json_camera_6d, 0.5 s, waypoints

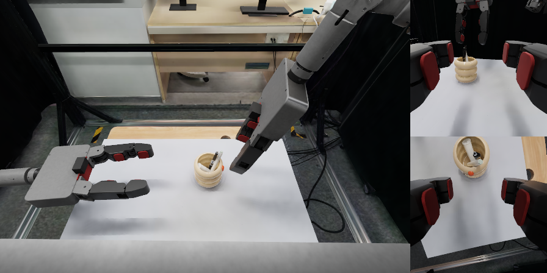R 111 49 623, -27 59 76, 25 -72 65, 106. L -174 91 573, 100 -6 6, 8 77 -64, 106. Base. Camera 671, 0 -65 -76
{"right": {"position": [0.111, 0.049, 0.623], "rotation": [-0.928, -0.370, -0.045, 0.253, -0.715, 0.652], "gripper": 0.106}, "left": {"position": [-0.174, 0.091, 0.573], "rotation": [0.004, -0.641, -0.768, 0.083, 0.765, -0.638], "gripper": 0.106}, "base": [0.000, 0.000, 0.000]}

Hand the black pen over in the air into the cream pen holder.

{"right": {"position": [0.150, 0.060, 0.628], "rotation": [-0.925, -0.378, -0.036, 0.265, -0.711, 0.651], "gripper": 0.106}, "left": {"position": [-0.174, 0.091, 0.573], "rotation": [0.004, -0.639, -0.769, 0.083, 0.767, -0.636], "gripper": 0.106}, "base": [0.000, 0.000, -0.001]}
